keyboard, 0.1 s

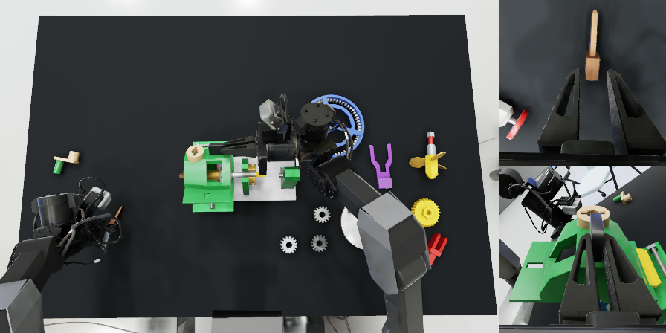R -51 647 126, -100 0 -2, -1 60 80, 9. L -350 811 -31, 9 98 19, 92 -1 -39, 20. Camera 853, 0 99 14, 100 0 0

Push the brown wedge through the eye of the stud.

R> x9 L> f1 x1
